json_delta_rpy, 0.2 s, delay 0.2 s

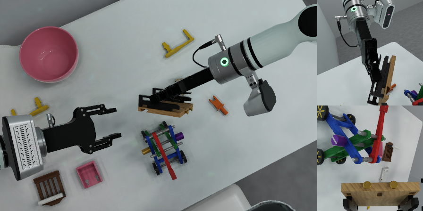R 346 -51 207, 17 82 -54, -21 57 80, 6. L 339 53 213, -11 -89 -45, -91 27 -32, 44. Camera 171 35 949, 21 -11 -97, -47 -88 0

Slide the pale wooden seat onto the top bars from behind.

{"right": {"position": {"x": -2.7, "y": 5.5, "z": 4.0}, "rotation": {"roll": -0.3, "pitch": 2.1, "yaw": 1.8}, "grip": 0.00}, "left": {"grip": 0.72}}
